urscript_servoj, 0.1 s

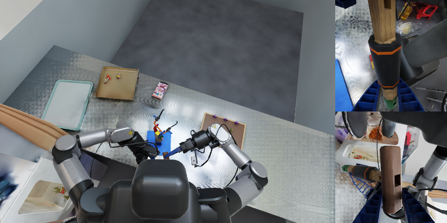R joints -35 -58 38 -95 37 -77 -104, 237 -46 221, -43 89 -18, -18 11 98, 29. L joints -69 58 -75 -106 -61 -64 -31, 210 31 115, -49 -49 -72, -86 40 31, 24. Camera 30 -36 1193, 43 -1 -90, 1 -100 2
servoj([-0.6102, -1.0173, 0.6693, -1.6629, 0.6507, -1.3511, -1.8184]) # right
rq_move(182) # right
servoj([-1.2103, 1.0080, -1.3021, -1.8542, -1.0581, -1.1205, -0.5421]) # left
rq_move(195) # left

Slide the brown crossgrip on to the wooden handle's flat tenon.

servoj([-0.6112, -1.0030, 0.6778, -1.6560, 0.6647, -1.3462, -1.8214]) # right
rq_move(255) # right
rq_move(255) # left
